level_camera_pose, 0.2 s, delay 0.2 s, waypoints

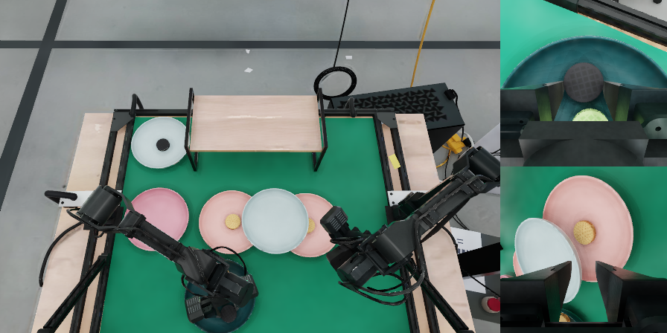R 221 890 197, -36 85 39, 60 53 -60, 25. L -64 988 7, 16 89 -43, -93 -1 -37, 43. Camera 1018, 0 91 41, 100 0 0
R555722299464585539560553440025 L484747252516589457407499463043

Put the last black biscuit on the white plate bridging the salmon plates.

R555723299464585539560553440025 L485737263512590458410492457028
